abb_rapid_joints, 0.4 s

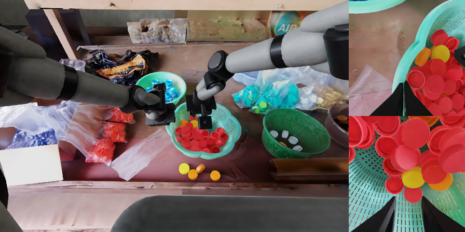R joints -82 8 -101 -59 -35 -35 -35, 534 -25 78, 19 1 -98, -8 100 -1, 31. L joints -76 38 -101 -92 123 5 18, 501 87 86, 46 -31 -83, -11 -95 30, 1. Torso joints 612. Base. Camera 62 58 564, 69 1 -72, 2 -100 0
T_ROB_R: MoveAbsJ [-82.1,8.2,-100.6,-58.6,-35.2,-34.6,-34.6], vmax, fine, tool0;
T_ROB_R: g_MoveTo 30.8;
T_ROB_L: MoveAbsJ [-76.2,37.8,-101.0,-91.5,123.5,5.1,17.6], vmax, fine, tool0;
T_ROB_L: g_MoveTo 0.7;
Set_torso [612.1];
Set_base [0.0,0.0,0.0];

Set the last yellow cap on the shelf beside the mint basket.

T_ROB_R: MoveAbsJ [-81.8,7.9,-100.6,-58.4,-35.4,-35.0,-34.4], vmax, fine, tool0;
T_ROB_R: g_MoveTo 31.0;
T_ROB_L: g_MoveTo 0.0;
Set_base [-0.1,0.0,0.0];
